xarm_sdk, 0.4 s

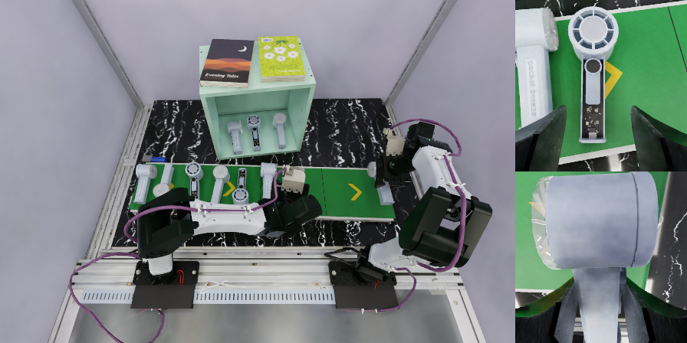R 269 -402 109, 30 2 -96, -2 -100 -3, 38. L 232 -84 110, 86 -20 -47, -21 -98 3, 57. Camera -117 8 853, 51 1 -86, 1 -100 -1
right.set_servo_cartesian([269.4, -401.5, 109.3, -178.4, -17.2, -1.8])
right.set_gripper_position(369)
left.set_servo_cartesian([231.6, -83.7, 110.4, 176.3, -62.0, -8.7])
left.set_gripper_position(562)

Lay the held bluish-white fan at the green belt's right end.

right.set_servo_cartesian([275.0, -410.3, 87.1, -180.6, -18.5, -2.2])
right.set_gripper_position(0)
left.set_servo_cartesian([231.9, -77.2, 103.7, 181.4, -63.6, -12.6])
left.set_gripper_position(569)
